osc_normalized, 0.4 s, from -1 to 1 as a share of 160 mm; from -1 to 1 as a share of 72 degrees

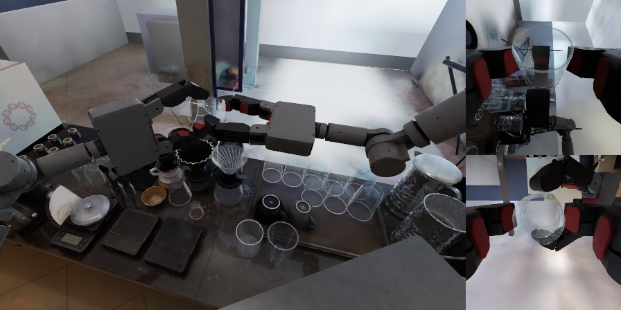R 684 -133 353, 56 83 -1, -83 56 -1, 54. L 708 -118 358, 34 -94 0, -2 -1 100, 58. Base. Head -18 42. Camera 133 -18 702, 70 -23 -67, -31 -95 0

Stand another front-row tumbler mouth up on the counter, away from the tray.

[-0.026, 0.026, 0.020, 0.003, -0.005, 0.008, -0.67, -0.003, -0.003, -0.008, 0.000, -0.002, -0.001, 0.12, 0.000, 0.000, 0.000, 0.000, 0.000]
